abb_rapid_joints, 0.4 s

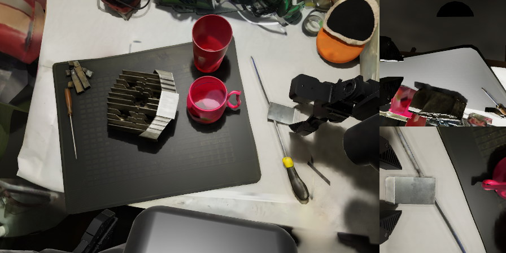R joints -27 -60 42 -124 10 55 77, 392 -233 38, 2 22 -98, 100 -7 0, 65. L joints 96 3 11 -131 96 22 -32, 55 201 44, 84 -33 -44, 49 11 86, 26. Camera 151 21 856, 20 2 -98, 16 -99 1
T_ROB_R: MoveAbsJ [-27.4,-59.7,42.1,-124.4,10.2,55.2,77.1], vmax, fine, tool0;
T_ROB_R: g_MoveTo 64.8;
T_ROB_L: MoveAbsJ [95.9,3.2,10.8,-131.2,96.3,22.4,-31.7], vmax, fine, tool0;
T_ROB_L: g_MoveTo 25.6;

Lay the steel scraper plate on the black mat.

T_ROB_R: MoveAbsJ [-28.5,-59.1,43.6,-123.1,11.0,54.3,77.7], vmax, fine, tool0;
T_ROB_R: g_MoveTo 63.7;
T_ROB_L: MoveAbsJ [95.2,8.9,4.8,-126.5,99.7,16.6,-35.4], vmax, fine, tool0;
T_ROB_L: g_MoveTo 25.5;
